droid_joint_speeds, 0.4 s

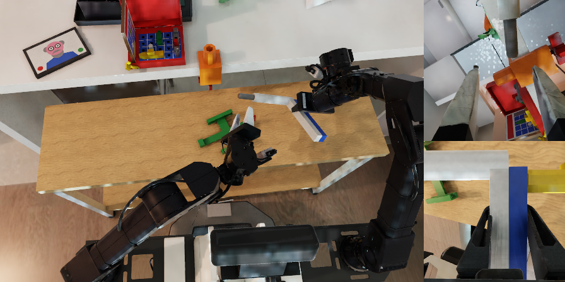R joints 7 127 -79 29 21 8, 402 -227 -60, 21 38 -90, 6 -93 -37, 32. L joints -58 143 -57 -74 43 109, 370 -56 -3, 96 -26 -7, 6 47 -88, 50. Camera 6 55 705, 38 -3 -93, -6 -100 0

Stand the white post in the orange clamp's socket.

[0.20, 0.08, -0.50, 0.63, 0.19, 0.67, 1.00, 0.00, -0.01, 0.00, 0.03, -0.01, 0.00, 0.50]
